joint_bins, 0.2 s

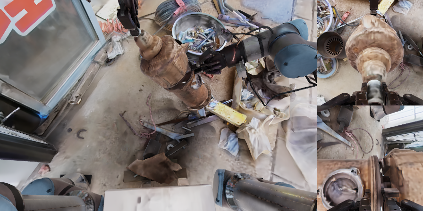R joints 77 -94 114 -92 -35 -19, 456 -128 277, 1 84 -55, 4 55 84, 19. L joints -107 -98 -65 -107 85 -103, 469 83 446, -1 -8 -100, -100 5 0, 27. Camera 79 4 754, 41 1 -91, 2 -100 -1

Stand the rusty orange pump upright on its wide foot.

127 130 129 132 134 121 1 125 124 136 123 133 124 0
